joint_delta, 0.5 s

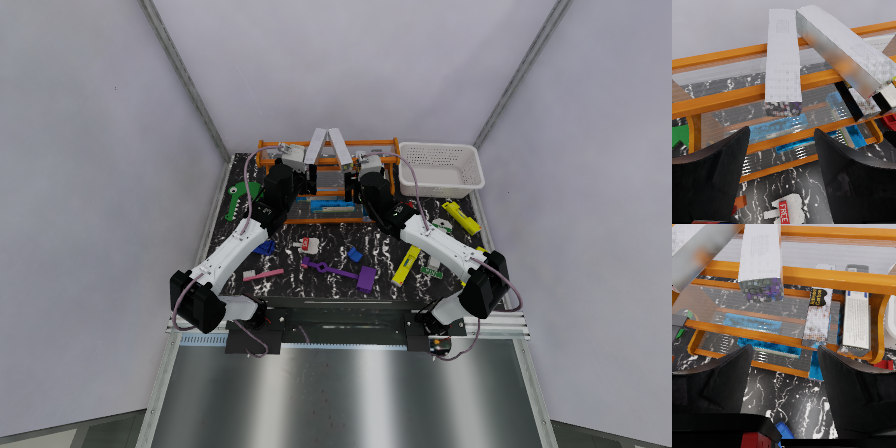R joints 44 88 75 -6 26 12, 384 -29 288, 91 28 -30, 27 -96 -5, 71. L joints -28 76 67 -4 -13 -4, 400 139 317, 95 -23 -22, -23 -97 1, 70. Camera -152 17 975, 49 2 -87, 3 -100 -1

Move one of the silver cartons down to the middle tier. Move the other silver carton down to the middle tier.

R515541569539520449499 L497492499521490506499
